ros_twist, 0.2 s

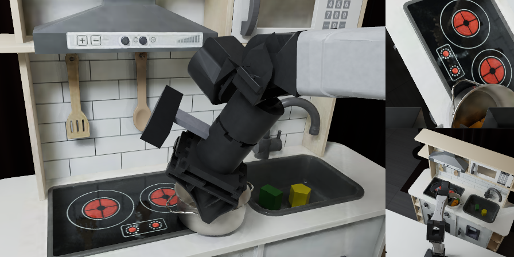R 332 95 118, 40 29 -87, 83 -52 21, 22. Camera -28 300 417, 83 -39 -39, -41 -91 5

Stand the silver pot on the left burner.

twist: {linear: {x: 0.002, y: 0.001, z: -0.005}, angular: {x: 0.00, y: 0.00, z: 0.01}}
gripper: {position: 0.022}
